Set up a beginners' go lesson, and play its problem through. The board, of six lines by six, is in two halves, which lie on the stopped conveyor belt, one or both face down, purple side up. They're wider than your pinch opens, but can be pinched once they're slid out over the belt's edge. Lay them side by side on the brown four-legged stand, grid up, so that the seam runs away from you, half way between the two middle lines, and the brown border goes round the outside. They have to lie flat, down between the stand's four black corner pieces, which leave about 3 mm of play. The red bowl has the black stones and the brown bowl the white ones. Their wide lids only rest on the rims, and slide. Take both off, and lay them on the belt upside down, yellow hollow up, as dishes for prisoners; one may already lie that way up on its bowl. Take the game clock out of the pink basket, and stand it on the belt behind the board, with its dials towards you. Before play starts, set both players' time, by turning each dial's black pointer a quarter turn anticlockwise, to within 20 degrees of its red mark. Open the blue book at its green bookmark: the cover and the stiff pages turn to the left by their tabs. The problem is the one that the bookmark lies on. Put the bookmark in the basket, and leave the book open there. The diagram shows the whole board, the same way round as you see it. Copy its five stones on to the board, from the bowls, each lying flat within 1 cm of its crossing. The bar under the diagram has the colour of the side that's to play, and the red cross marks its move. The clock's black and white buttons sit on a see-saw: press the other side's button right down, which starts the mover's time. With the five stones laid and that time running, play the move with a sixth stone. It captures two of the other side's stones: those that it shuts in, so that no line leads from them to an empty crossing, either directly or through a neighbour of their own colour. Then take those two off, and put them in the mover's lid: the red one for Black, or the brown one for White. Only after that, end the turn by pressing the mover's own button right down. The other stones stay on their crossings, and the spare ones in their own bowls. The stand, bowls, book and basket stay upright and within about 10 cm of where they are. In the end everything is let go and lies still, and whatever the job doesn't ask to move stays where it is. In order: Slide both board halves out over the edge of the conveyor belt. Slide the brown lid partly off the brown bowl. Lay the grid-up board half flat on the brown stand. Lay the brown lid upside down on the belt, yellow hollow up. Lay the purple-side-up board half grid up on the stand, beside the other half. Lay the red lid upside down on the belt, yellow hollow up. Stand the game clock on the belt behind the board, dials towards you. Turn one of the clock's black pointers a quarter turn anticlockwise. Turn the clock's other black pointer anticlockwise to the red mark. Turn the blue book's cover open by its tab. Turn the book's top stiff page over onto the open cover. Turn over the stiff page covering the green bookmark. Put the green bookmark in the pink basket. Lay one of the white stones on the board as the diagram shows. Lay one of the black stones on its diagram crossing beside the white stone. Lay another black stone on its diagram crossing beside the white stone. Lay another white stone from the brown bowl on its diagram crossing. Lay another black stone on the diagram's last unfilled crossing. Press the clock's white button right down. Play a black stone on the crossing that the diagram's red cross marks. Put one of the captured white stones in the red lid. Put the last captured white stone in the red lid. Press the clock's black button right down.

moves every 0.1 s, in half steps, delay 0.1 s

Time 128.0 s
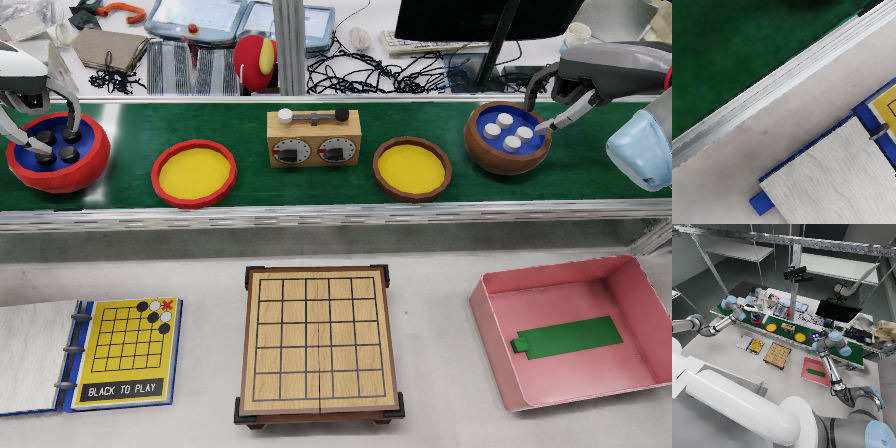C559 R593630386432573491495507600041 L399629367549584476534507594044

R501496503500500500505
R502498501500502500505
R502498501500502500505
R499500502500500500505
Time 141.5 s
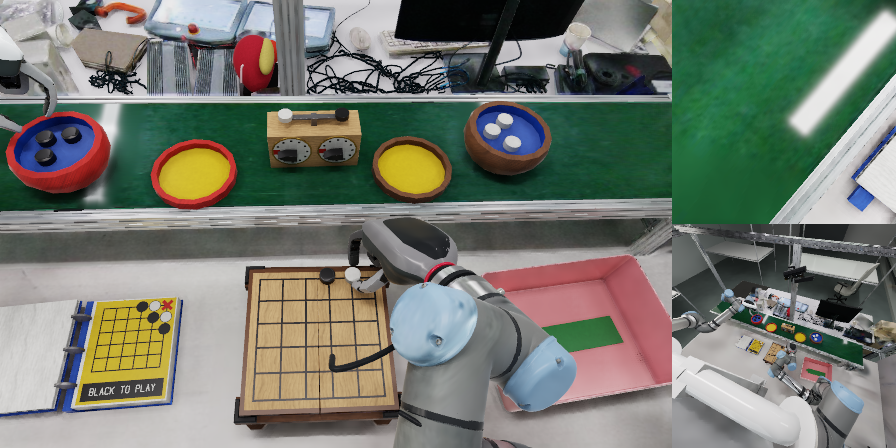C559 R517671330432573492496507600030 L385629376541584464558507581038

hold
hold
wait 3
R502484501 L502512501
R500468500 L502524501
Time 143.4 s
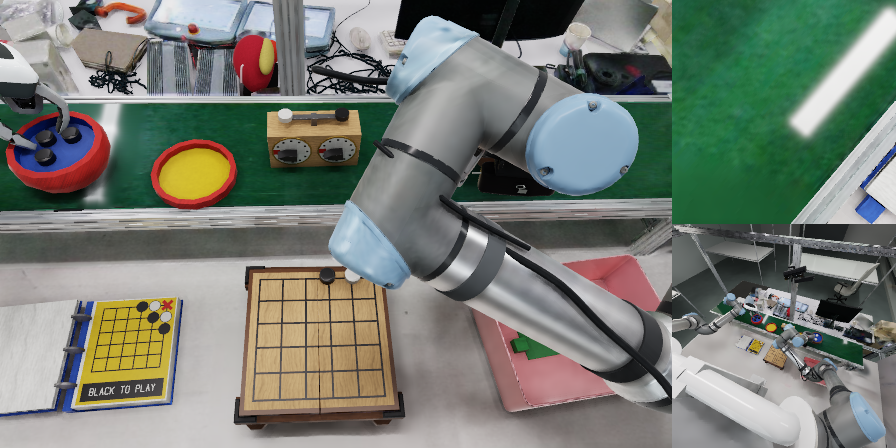C559 R560634362463593505543513589036 L385639376541584464557507582038

R618480586489534472506 L504504497
R608486579491534473505 L503504499
R578492559494524481505 L503504499
R551492541496516487505 L504504497
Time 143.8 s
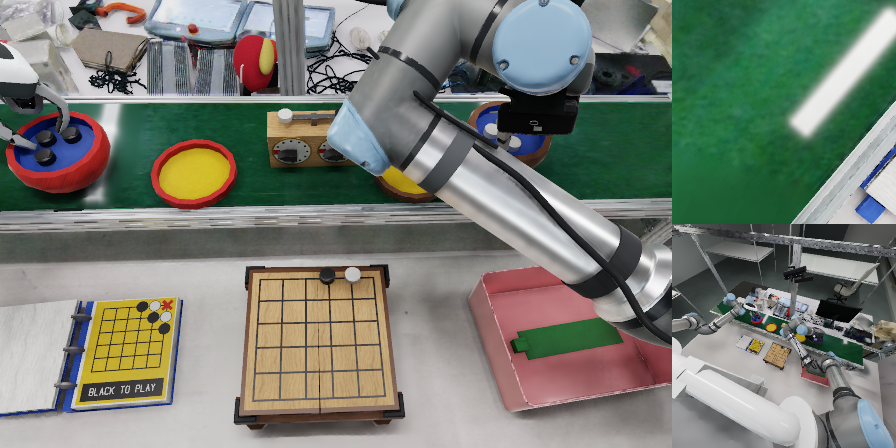C559 R581631377481598505564509577038 L385639376541584464557507582038

R521494517498506495505 L504504497500500500466
R508496506499502497505 L504504497500500500466
R499498502500500500505 L503502499500500500481
R499498502500500500505 L503502499500500500481
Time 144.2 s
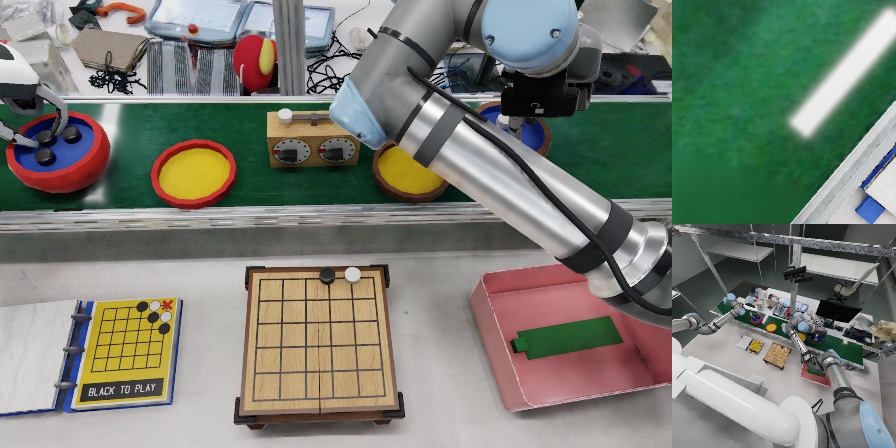C559 R586630381485599504567507573038 L386639376541584464557507582027

R500500500500500500505 L503502499500500500481
R497498501502500501505
R497498501500500500505
R502502501500500500505
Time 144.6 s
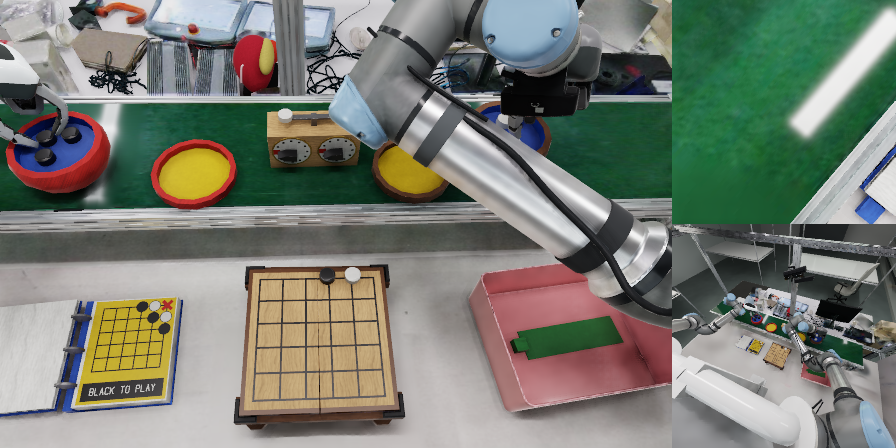C559 R586629381485599504567507574038 L386639376541584464557507582027

R501502498500500500505
R498500499500500500505
R501500498500500500505
R500500500498500499505
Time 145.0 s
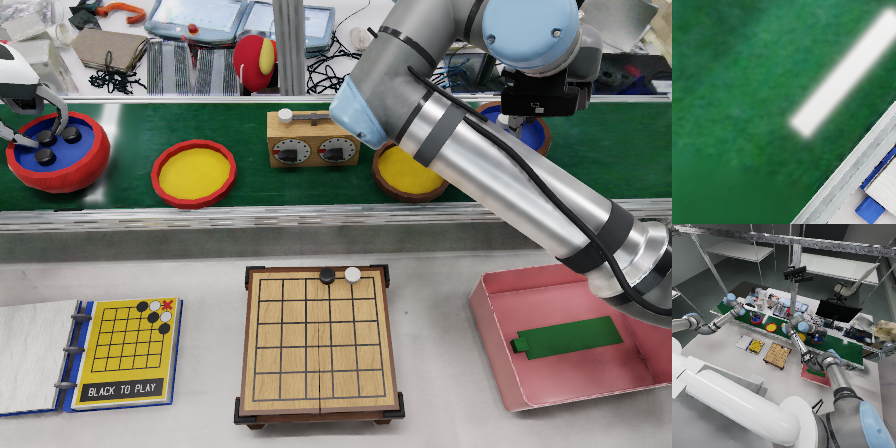C559 R586630381485599504568507573038 L386639376541584464557507582027

R497500501500500500505
R502502501500500500505
hold
hold
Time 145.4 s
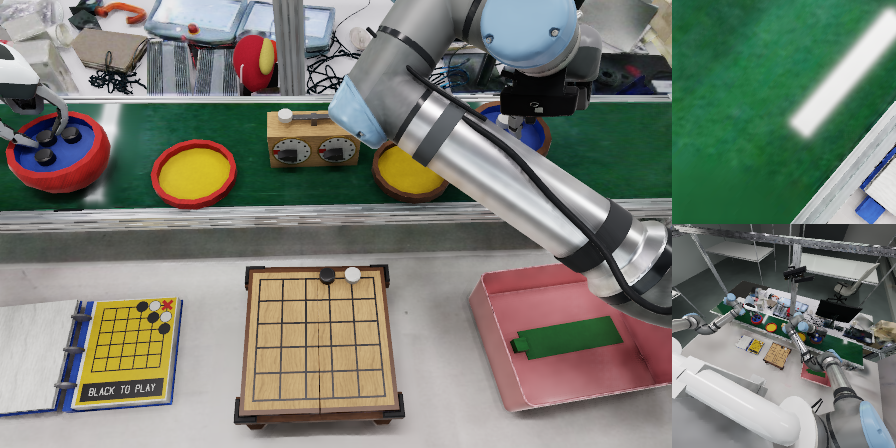C559 R586630381485599504567507574038 L386639376541584464557507582027

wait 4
R500512500 L503486499
R500524500 L503470499
R501536498 L519452494
R499542497 L534444490500504500490
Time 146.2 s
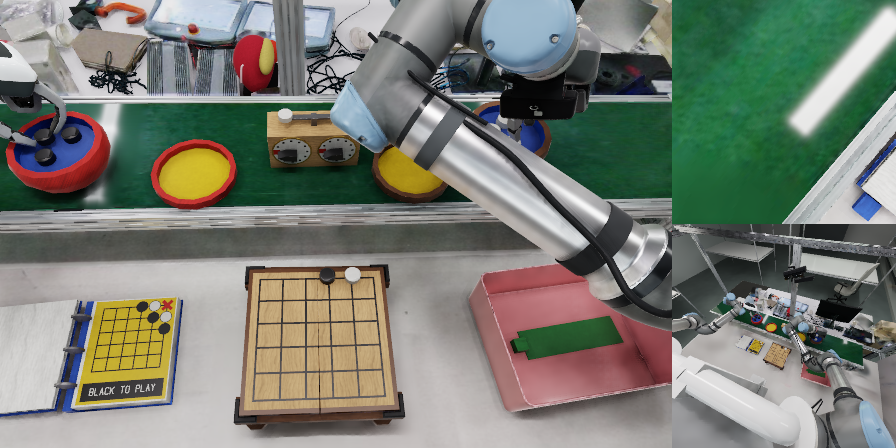C559 R586632381485599504567507574038 L386637375541584464557507582027

R499538497 L577462471500508500490
R498532499 L606482459500510500490
R499524497 L637498445500512500490
R499522497 L645502443500512500490
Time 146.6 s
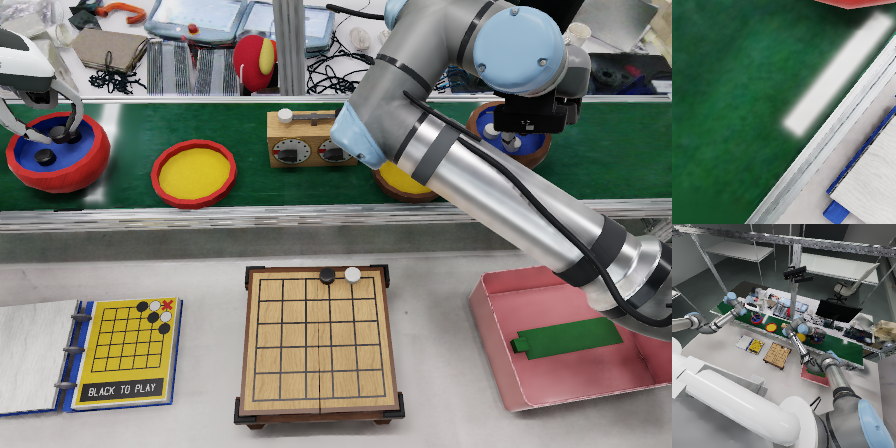C559 R586638381485599504567507574038 L400631370539584462561507579027

R499516497500500500493 L650506441501514498490
R498512499500500500493 L650510441501512498490
R498506499498500499462 L648514440500512500490
R498504499498500499465 L649516438502512501490
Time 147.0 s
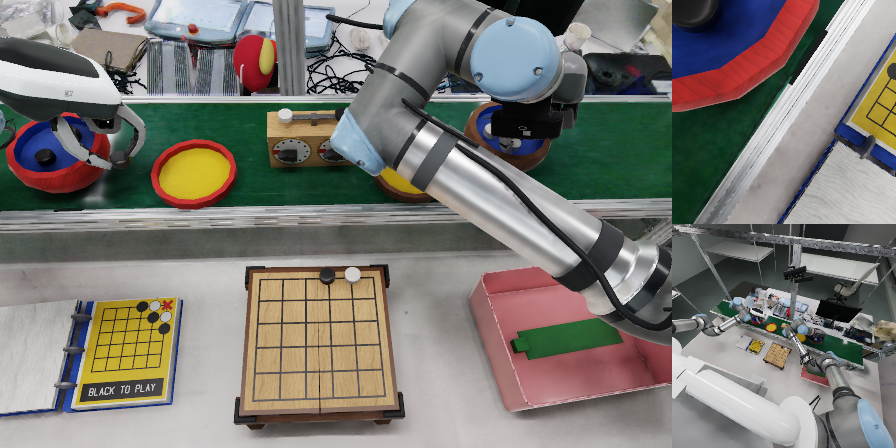C559 R586640381485599505567507574033 L426633359537583459567507574027

R496502498500500500481 L648522440502514501490
R496502498500500500481 L648526440501514498490
R496502498500500500481 L648532442500514500490
R499504497 L646534441500512500490
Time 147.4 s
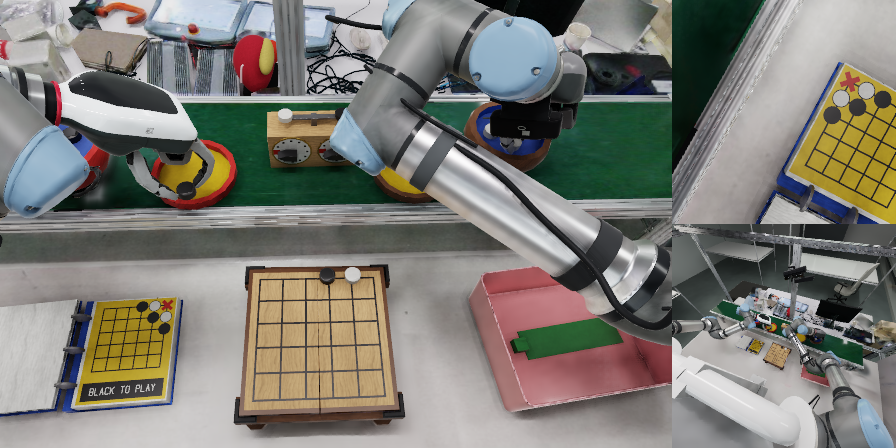C559 R586640381485599504568507573027 L452638348533584456572507569027

R496502498 L646538441500512500490
R496502498 L643542442501512498490
R496502498 L641548441501512498490
R496502498 L640552443500512500490
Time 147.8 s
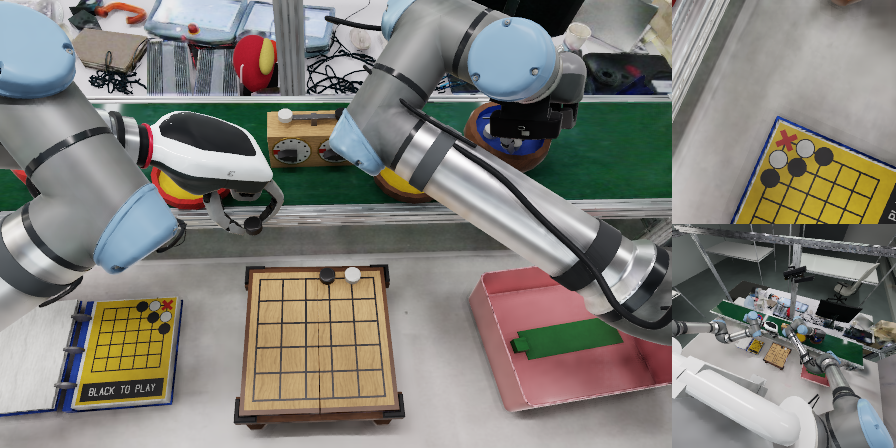C559 R586640381486599504568507573027 L478645337530584454577507563027

R496502498 L639556442500512500490
R496502498 L638556444500512500490
R496502498 L627552447500512500490
R496502498 L617546454500510500490
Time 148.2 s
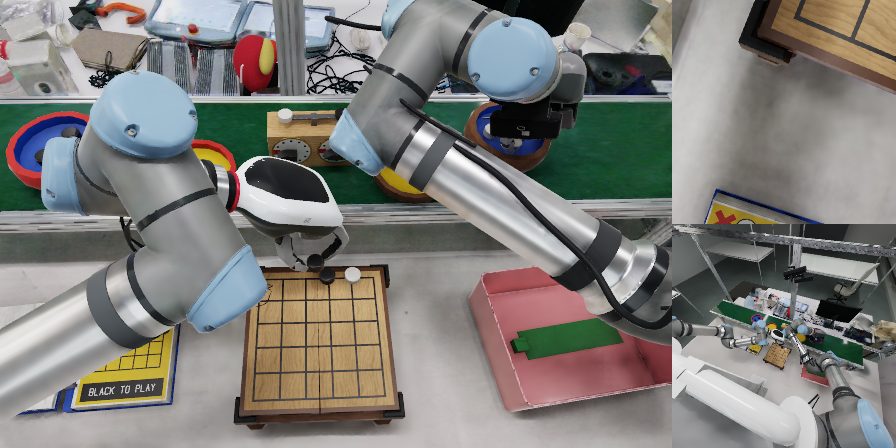C559 R586640381486599504568507573027 L503656327526584452582507557027

R496502498 L581552469500506500490
R496502498 L549560482
R496502498 L516554495
R496502498 L506544496
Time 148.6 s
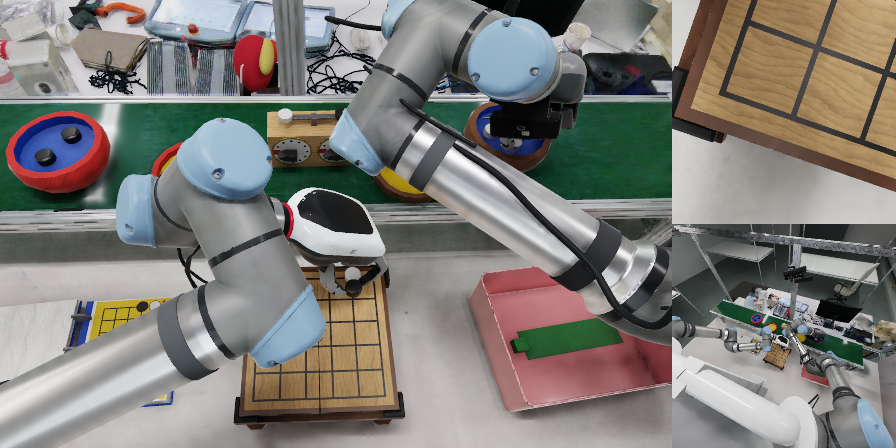C559 R586640381486599504568507573027 L516666322524584451584507554027

R496502498 L501530498
R496502498 L503526499
R496502498 L502514501500502500520
R496502498 L500508500500502500520
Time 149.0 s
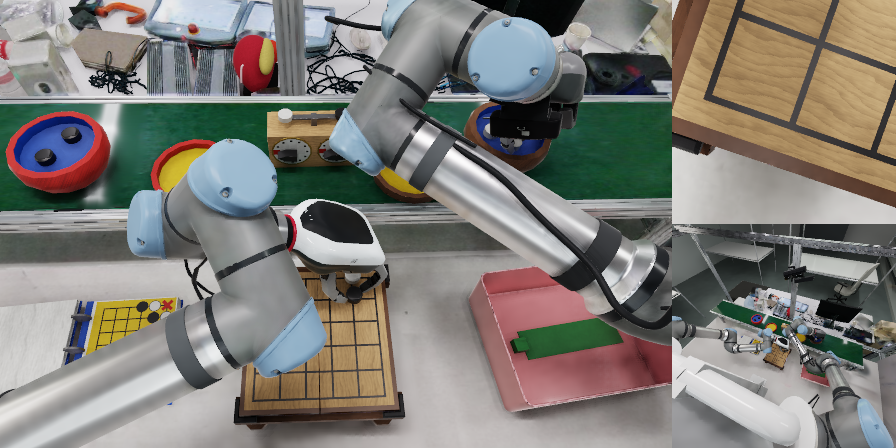C559 R586640381486599504568507573027 L517671322524584451584507554027

R496502498 L500500500500502500517
R496502498 L501498503501500498506
R496502498 L501498503501500498505
R496502498
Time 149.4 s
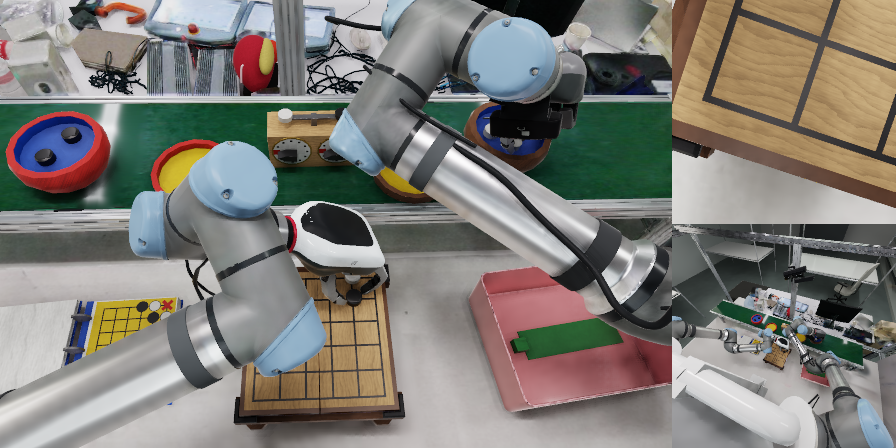C559 R586640381486599504568507573027 L517672321524584451584507553030

R496502498
R496502498
R496502498
R496502498
R496502498
R496502498
R496502498
R496502498
R496502498
R496502498 L500484500
R496502498 L500470500
R496502498 L489444504499496502500
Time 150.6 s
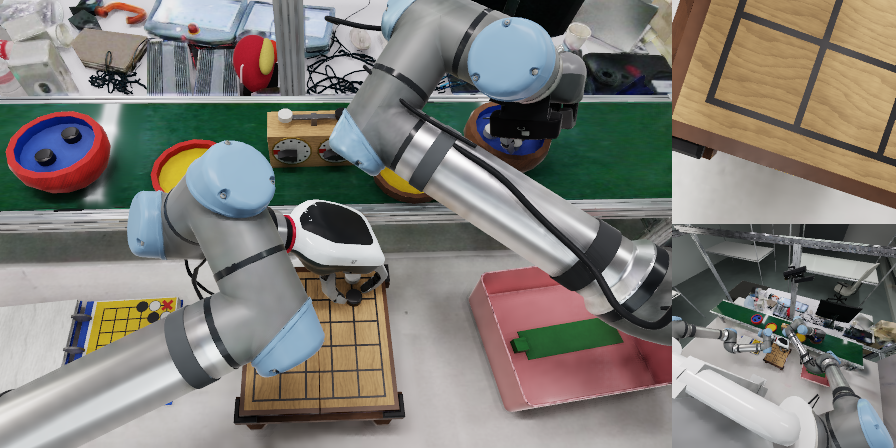C559 R586640381486599504568507573027 L516670322524584451584507553030

R496502498 L481426506501492503500
R496502498 L444424519501476507500
R496502498 L416434530502464510500
R496502498 L384442540500454513500
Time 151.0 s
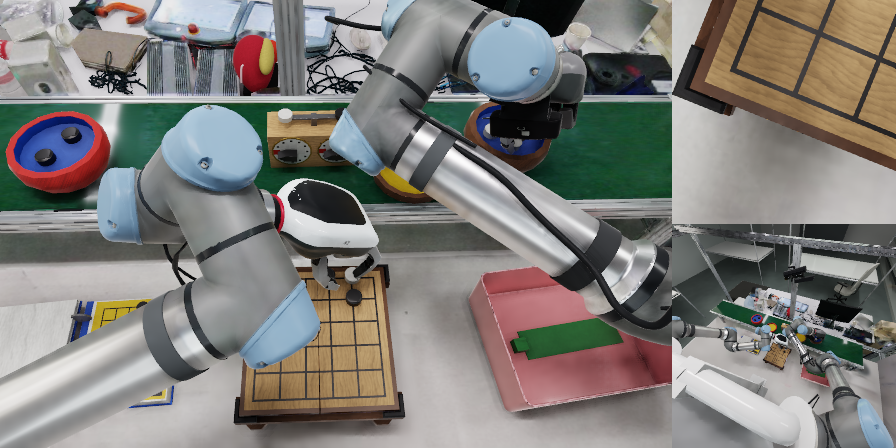C559 R586640381486599504568507573027 L510658324526585454579509561030

R496502498 L373444544500450513500
R496502498 L366444545502448514505
R496502498 L368446546502446514505
R496502498 L366450545501448516507
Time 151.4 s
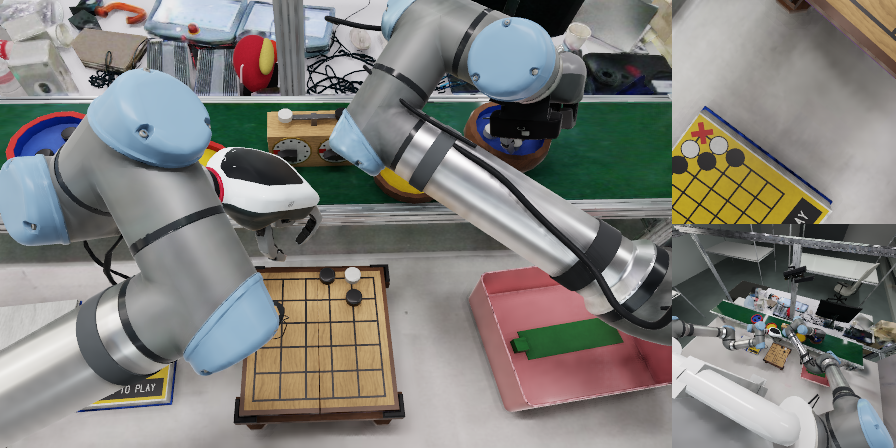C559 R586640381486599504568507573027 L487647332532587464555514582031

R496502498 L365452546501446516507
R496502498 L368454546502446514509
R496502498 L367456547502446514508
R496486498 L365462546502446514510
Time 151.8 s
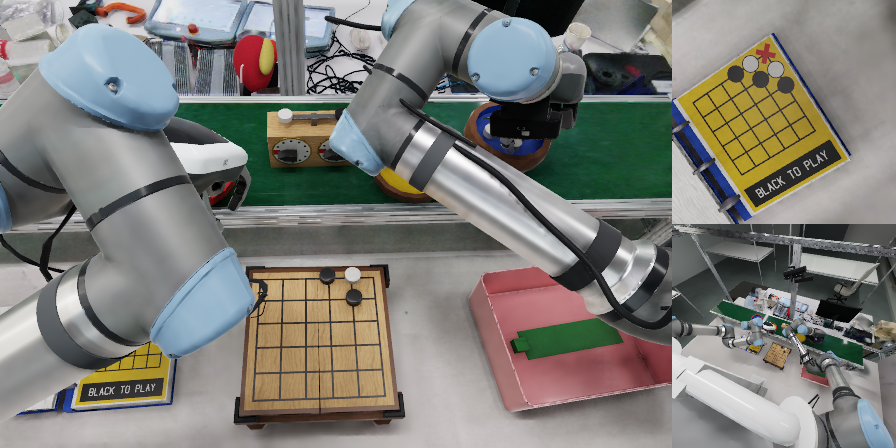C559 R586640381486599504568507573027 L462639340534591476522517596035

R496470498 L362464547501446516509
R485452486499498502490 L362472547501444516509
R474444476 L361474549501444516508
R441464444502492501490 L360480548501444516508
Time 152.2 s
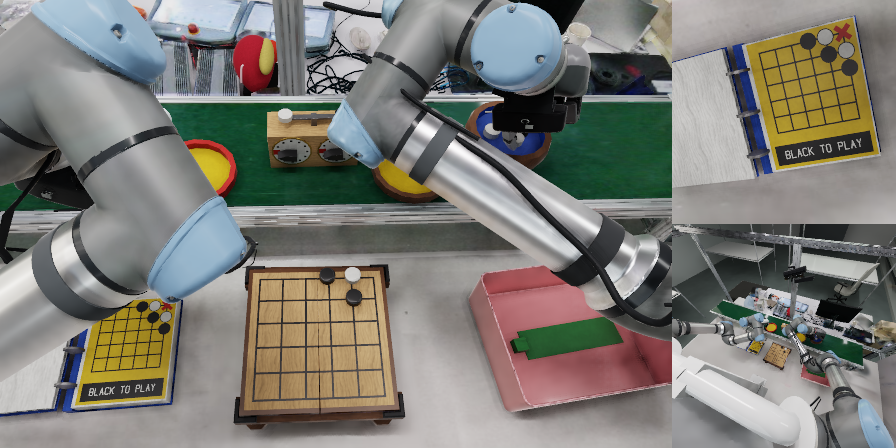C559 R585635379485599503567507574027 L437633349531594488486517598041

R417486420502490501490 L359482550501444516506
R393512397500486500490 L360488548501442516505
R394520391500486500490 L360490548501442516505
R388532388500486500490 L369494544502448514505
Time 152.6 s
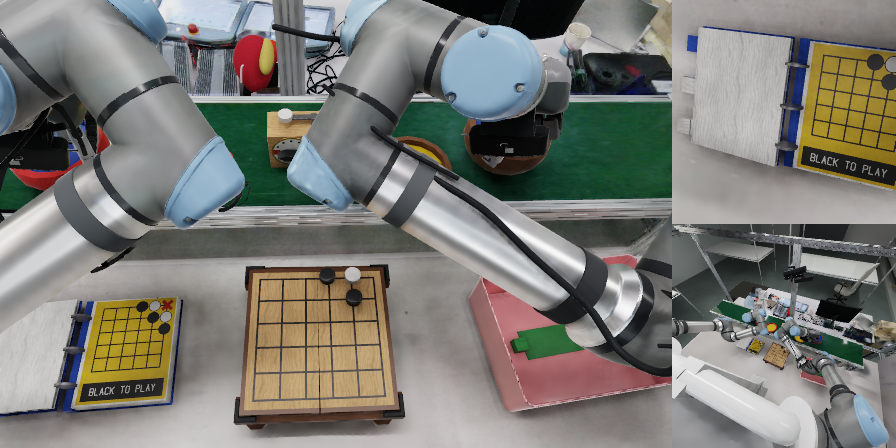C559 R570633365485599503562507578027 L411630358524597499451513586043

R389540391502486501490 L381494541502452514505
R393556393500488500490 L417496528502466510505
R392560394502486501490 L445496520501476507505
R396570399500486500490 L479498507499492502505
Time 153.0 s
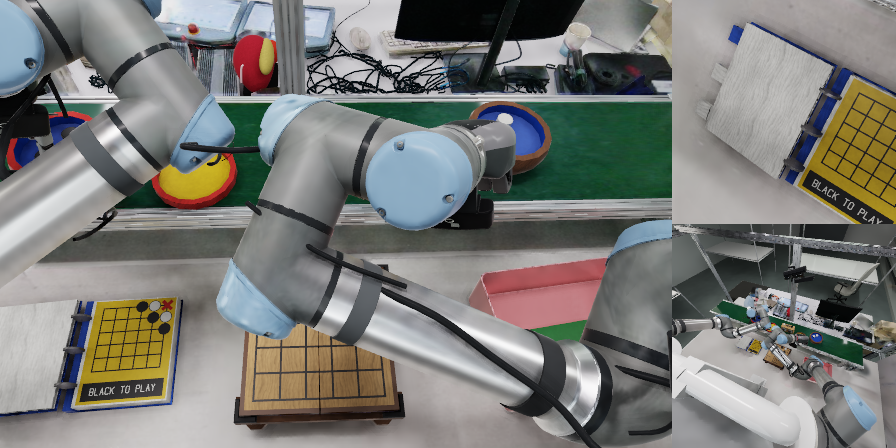C559 R550642345485599502555507583027 L392629365515599505429507570044

R400576401500486500490 L489498504499496502505
R407580409500488500490 L500498500500500500505
R413578414500490500490 L500498500500500500505
R439576443502494501490 L501500498500500500505
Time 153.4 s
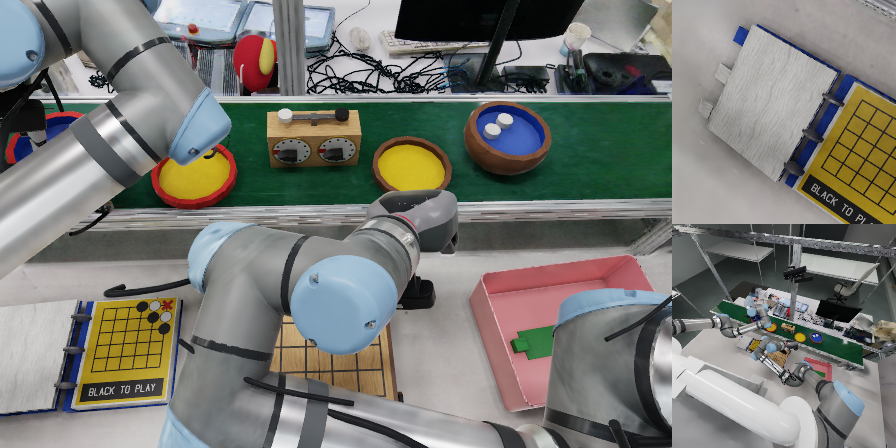C559 R533656327485599500548507587027 L389629365514599506427507568044

R462574463 L501500498500500500505
R486560488 L500500500500500500505
R496548494 L501502498500500500505
R500532500 L501502498500500500505
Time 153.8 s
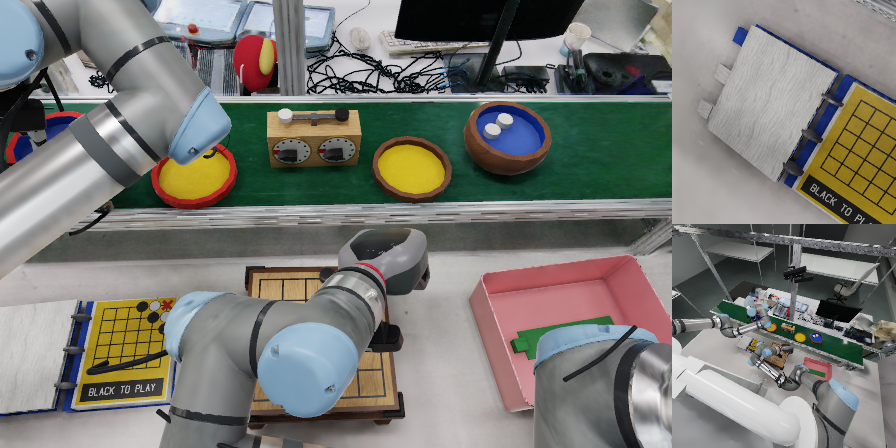C559 R526668321485599501547507588027 L389629365515599506427507568044

R500526500
R500514500500498500520
R502506501500498500520
R502500501500498500516
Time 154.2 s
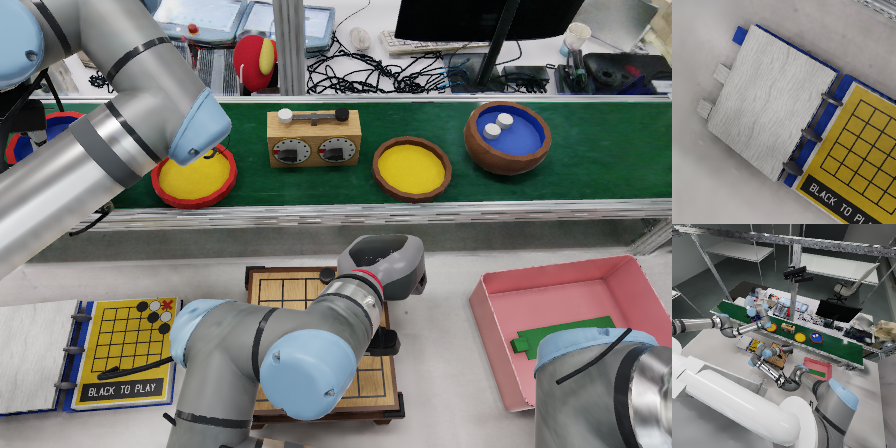C559 R526672321485599500546507588028 L390629365515599506427507568044

R500500500500500500506
R500500500500500500505
R500500500500500500505
R500500500500500500505
R500500500500500500505
R500500500500500500505
R500500500500500500505
R500484500500500500505 L500512500
R502468501500500500505 L500524500
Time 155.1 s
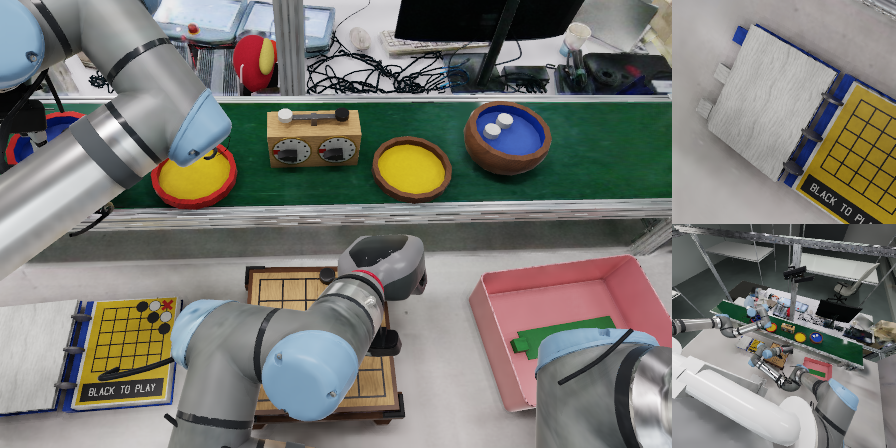C559 R526672321485599500546507589030 L390629365515599506427507567044

R510432512499494502505 L499536502
R517408524501488503500 L499538502
R545392549502470505500 L499534502
R567396567504456504500 L499528502
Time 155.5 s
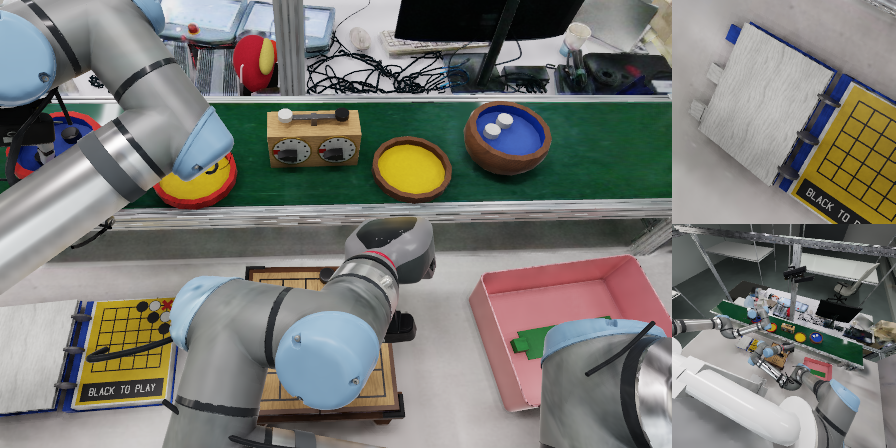C559 R528660323484599499541507591030 L390635365515599506427507568044

R582392586505446507500 L499522502
R582394586505444507500 L500520500
R584392587504444506500 L502514501500500500487
R584392587504444506500 L501510503500500500487
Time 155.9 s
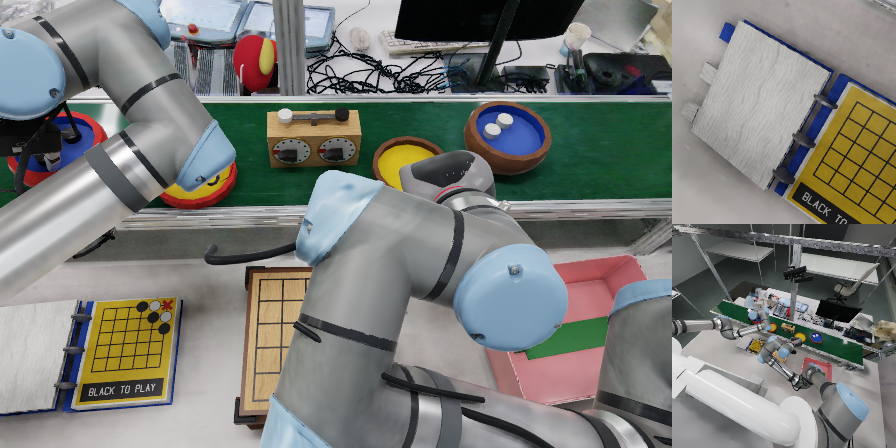C559 R542640337480598496508506599031 L390639365514599506427506568044

R584390587504444506500 L501510503
R584390587504444509500 L503508499
R579398580505448507500 L504506497
R574406575505452507500 L504506497
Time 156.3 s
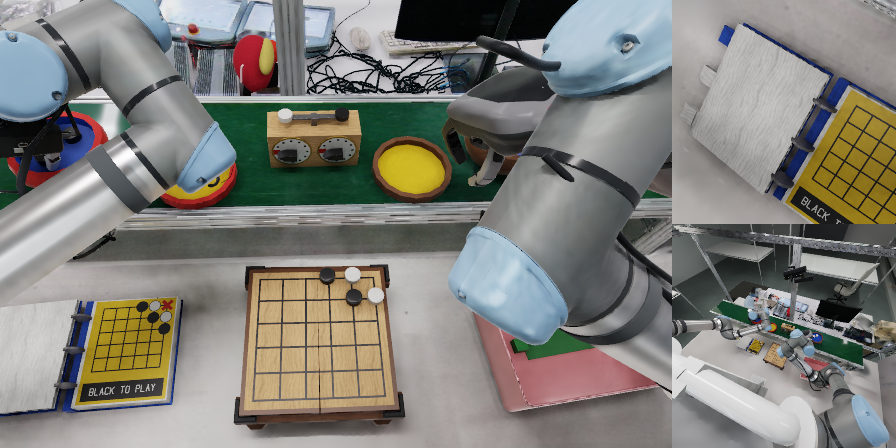C559 R557621353478597490473503596031 L389639366514599507426506567038

R554432554503466504500 L504506497
R539452538501476503500 L504506497
R515482514500490500500 L504506497498500499466
R507490508 L504506497498500499466
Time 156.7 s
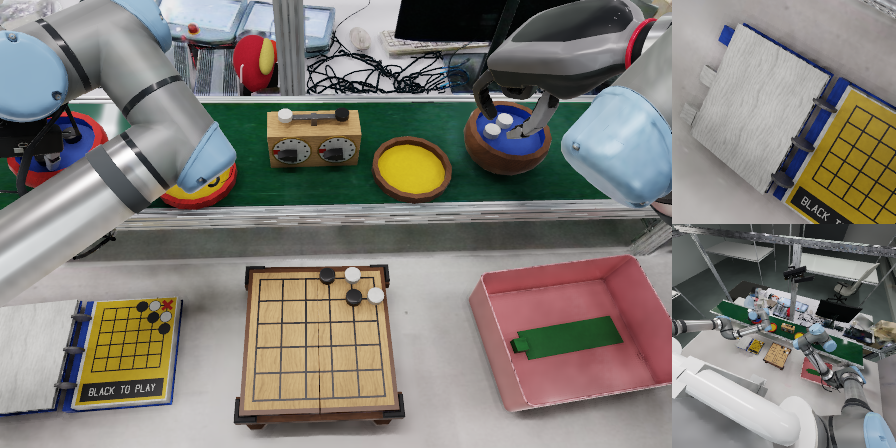C559 R566609362477597487453501588031 L389639366514599507426506568032

R502500501 L500504500498500499481
L500502500498500499481
L500502500498500499481
L500502500
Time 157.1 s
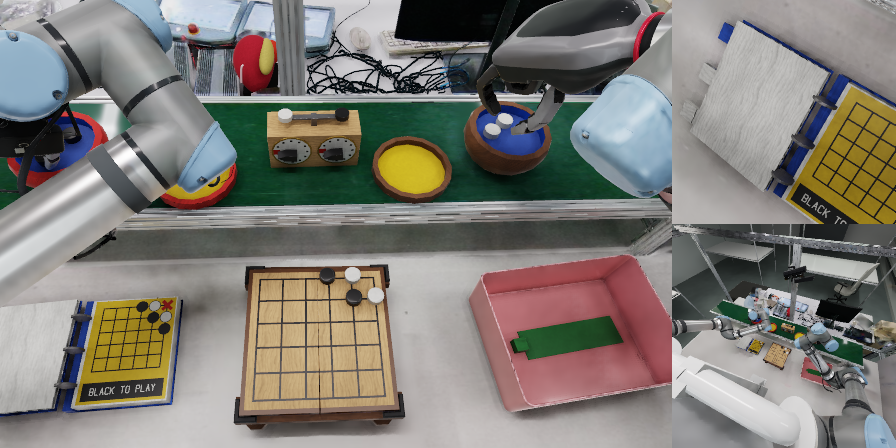C559 R566609363478597487453501588031 L390639366514599506427507567027

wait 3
L500488500
L500472500
L513454496500506500490
L528444494502510501490
L567462478500526500490
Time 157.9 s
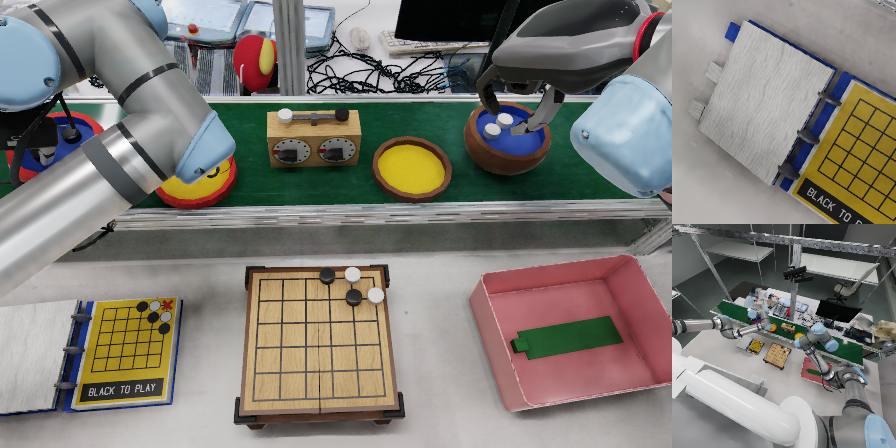C559 R566609363478597487452501588031 L391635365515599505428507569027

L596482465500536500490
L630500451501548498490
L634502446500550500490
L642506444500554500490
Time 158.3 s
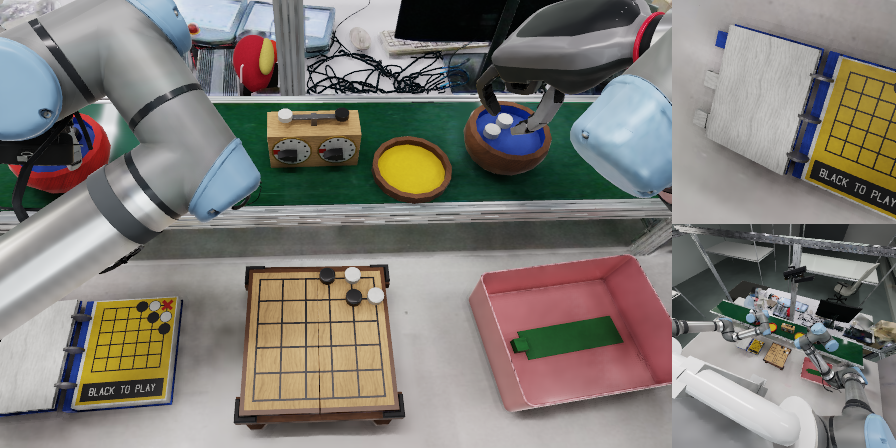C559 R566609363478597487452501588031 L409631358516599502446507584027

L641508445500554500490
L645512447501556498490
L643514446500554500490
L646518445500554500490
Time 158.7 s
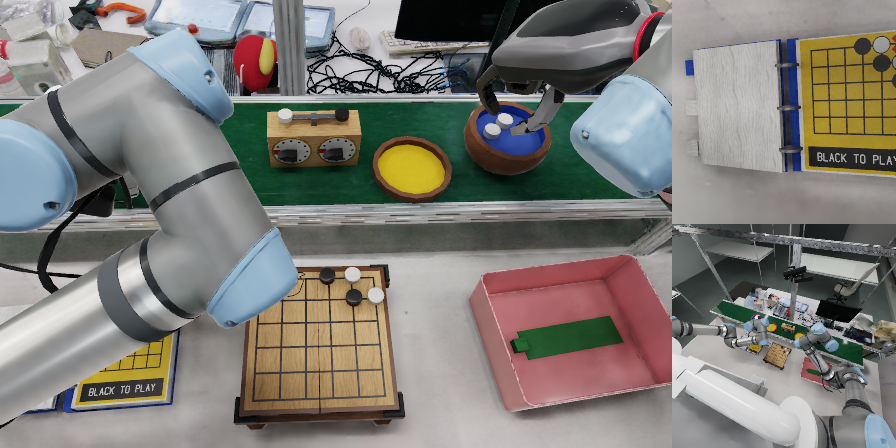C559 R566609362478597487452501588031 L434633348515599496477507597027

L644520445500554500490
L643524446501554498490
L643528446501554498490
L643532446500552500490
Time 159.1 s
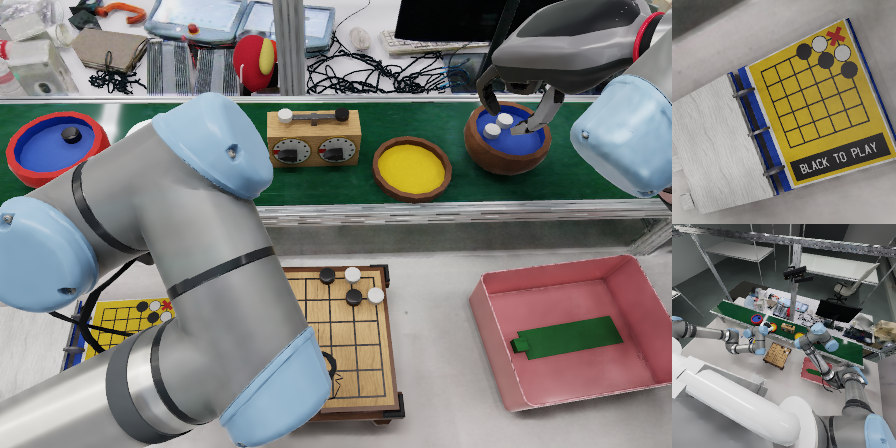C559 R566609362478597487452501588031 L460638338513599491511507599027

L643536446500554500490
L640538447500552500490
L638542448500552500490
L638546448500552500490
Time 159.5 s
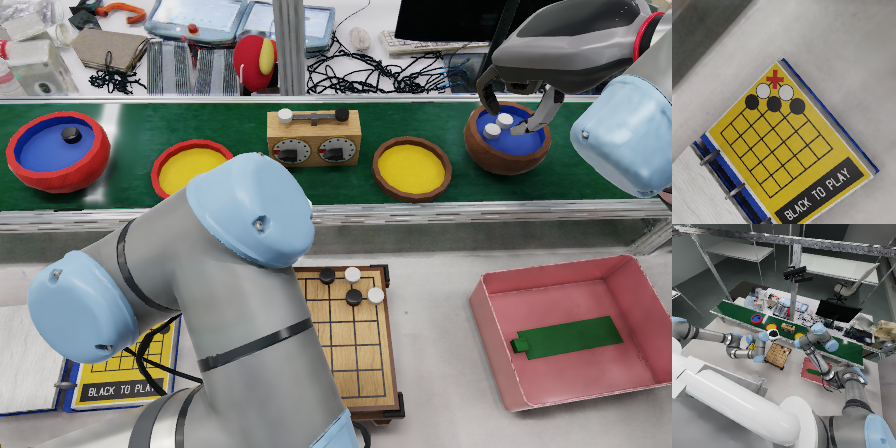C559 R566609362478597487452501588031 L485645328509599487543507590027

L638550448500552500490
L636552447501552498490
L636552447501550498490
L619548454500546500490
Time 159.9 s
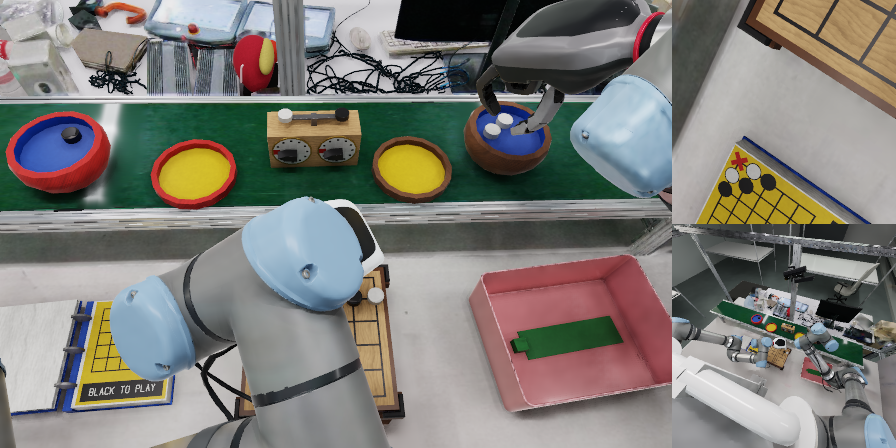C559 R566609362478597487452501588031 L510654318505599485570507571027

L605542461500538500490
L565546477500524500490
L538556487501514498490
L512552499
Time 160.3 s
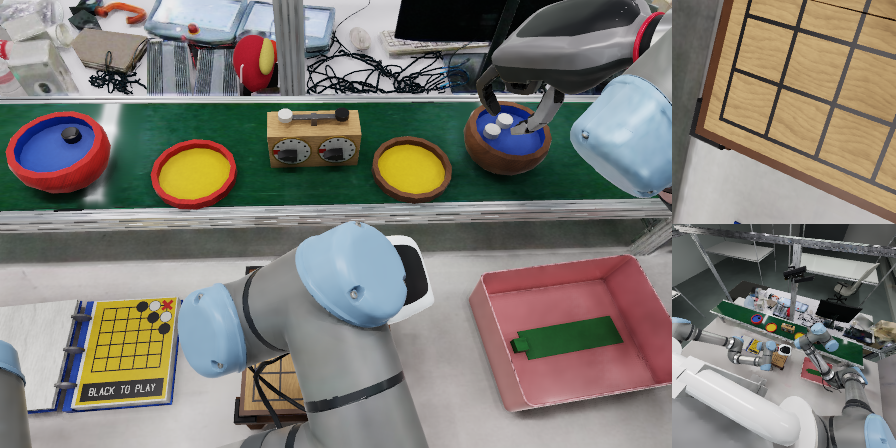C559 R566609362478597487452501588031 L526663312502599484584507555027

L503544499
L500528500
L500524500
L501514503499500502521
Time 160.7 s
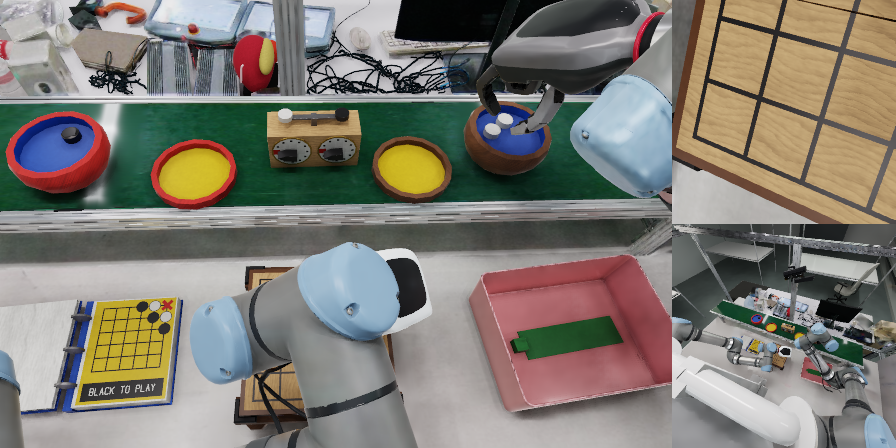C559 R566609362478597487452501588031 L527670311502599484584507553027

L501508503499500502521
L501500503500500500520
L501496503501500498505
L501496503501500498505
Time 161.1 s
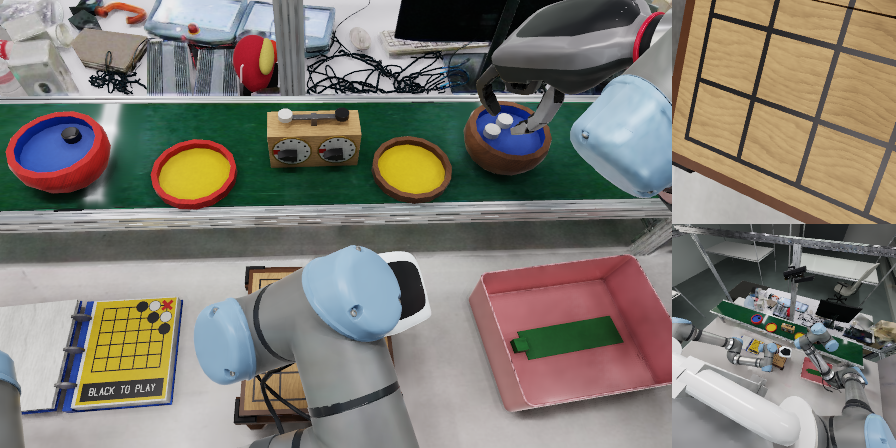C559 R566609362478597487452501588031 L527672311502599484584507553030

L499500502500500500505
L499500502500500500505
L499500502500500500505
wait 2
R487502504500500500496 L502482501
R472502506 L502466501
R437506518499498502500 L487438507500494500500
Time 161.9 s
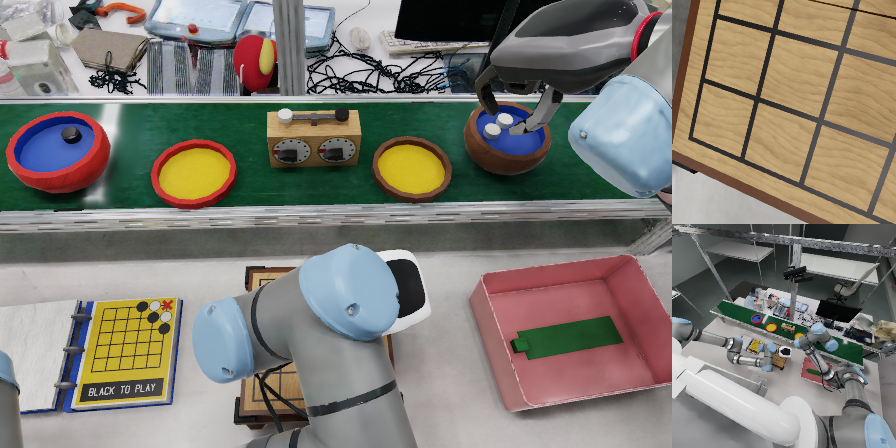C559 R565609363478597487452501588031 L527670312502599484584507553030

R412510523 L473422513499490497500
R381514532498496504493 L434420534496476491500
R369514535498496504493 L403432550494466486500
R360514539497496505494 L375442563491456482500
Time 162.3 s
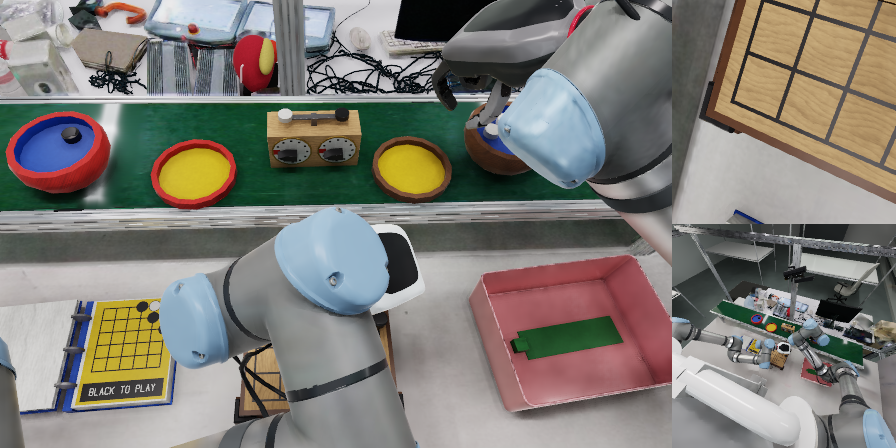C559 R548611367477596486451501587028 L520658315507598483579505561030

R358514538497496505500 L367442565491454482500
R359514537497496505496 L363442568491452482505
R359514537 L363444568491452482505
R359514537498496504500 L362450570493450483505
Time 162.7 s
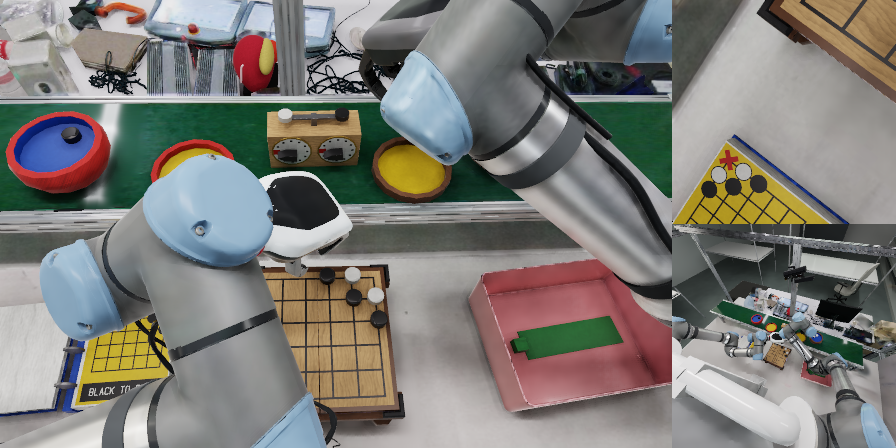C559 R522613374474595484448500585015 L496647327523596482559501581031

R359514537 L360452569493450483505
R366516536498496504495 L360456571495448484506
R371516534498496504495 L360458571493446483506
R404532526498496504496 L358464570494444486507
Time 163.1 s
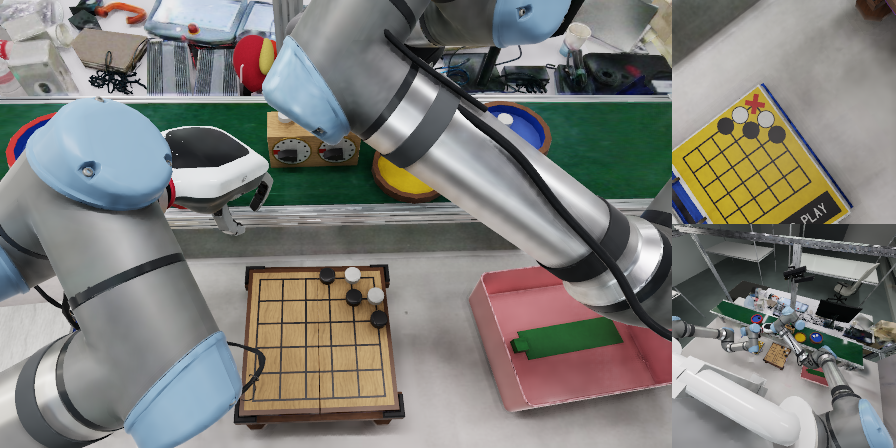C559 R497616380473595482446500584005 L471638340538592488530500595032

R433546518 L358466570494444486507
R470552510 L355472571496442487506
R487544504 L356476573497440487506
R499524502 L354482572498438490506
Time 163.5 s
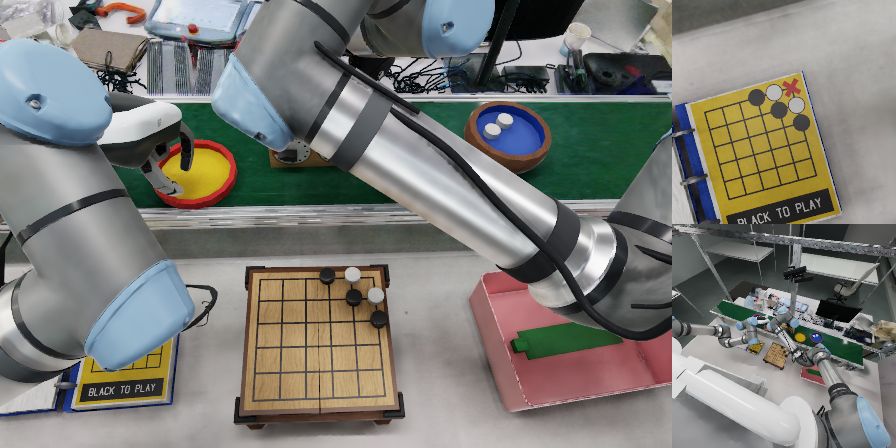C559 R485623383472594481445500583000 L445632353549587500494503600034

R506516501 L354484572497438492505
R505506503 L352488572498436495505
R504504502 L354490572498434495505
R504504502 L367492570500438496505
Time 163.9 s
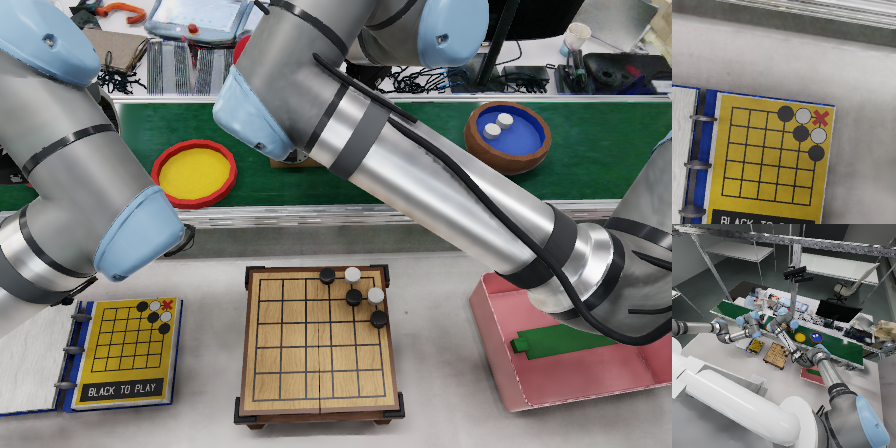C559 R485625383472594481445500583000 L418630366549585519456505590035

R504504502 L374492564500442496505
R504502502 L410494547501458498505
L438494530501470498505
L476496513501488498505
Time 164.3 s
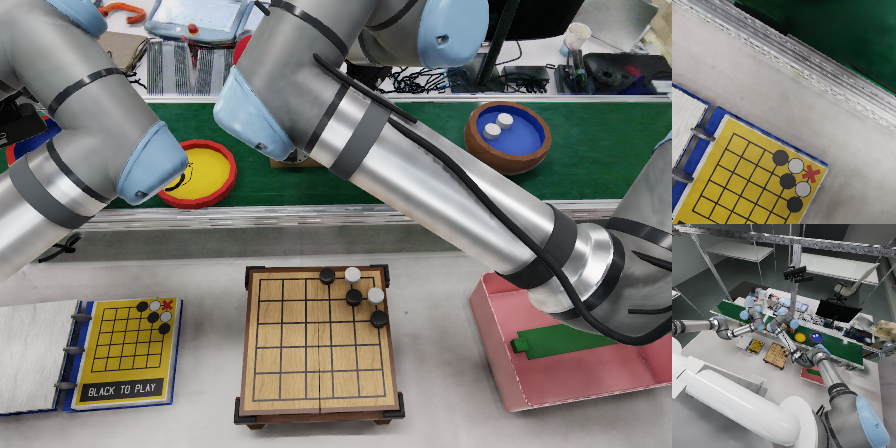C559 R485626383472594481445500583000 L398629377542584535429507570035

L488498505500494500505
L500498500500500500505
L500500500500500500505
L503500499500500500505
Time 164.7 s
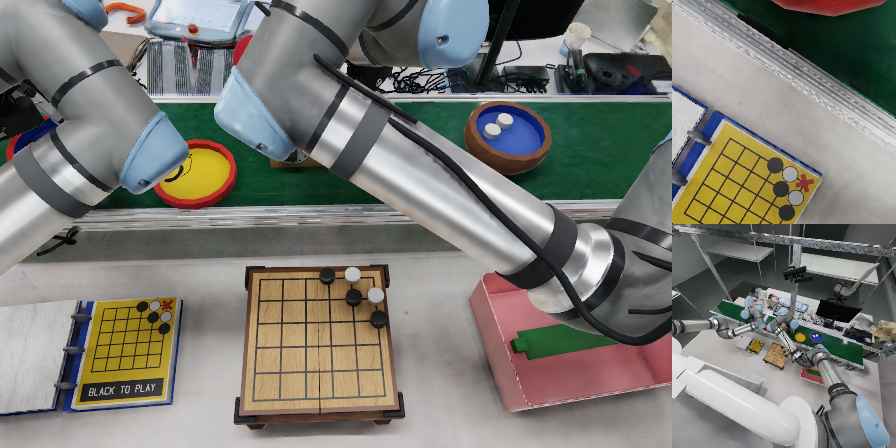C559 R485626383472594481445500583000 L396628378541583537426507567035

hold
hold
hold
hold
